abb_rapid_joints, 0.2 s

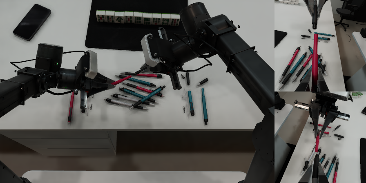R joints 22 110 95 -58 -52 -75, 334 -23 182, -14 80 -59, 98 21 6, 9. L joints -12 100 53 -9 66 47, 314 77 122, 3 -94 -33, -99 -8 14, 10. Camera 0 1 850, 37 0 -93, 0 -100 0
T_ROB_R: MoveAbsJ [22.4,110.5,94.5,-58.3,-52.1,-74.8], vmax, fine, tool0;
T_ROB_R: g_MoveTo 9.4;
T_ROB_L: MoveAbsJ [-11.9,99.7,52.5,-9.1,65.9,46.9], vmax, fine, tool0;
T_ROB_L: g_MoveTo 9.6;

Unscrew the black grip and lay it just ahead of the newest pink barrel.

T_ROB_R: MoveAbsJ [22.7,110.4,94.8,-59.0,-52.5,-75.0], vmax, fine, tool0;
T_ROB_R: g_MoveTo 0.0;
T_ROB_L: g_MoveTo 0.0;
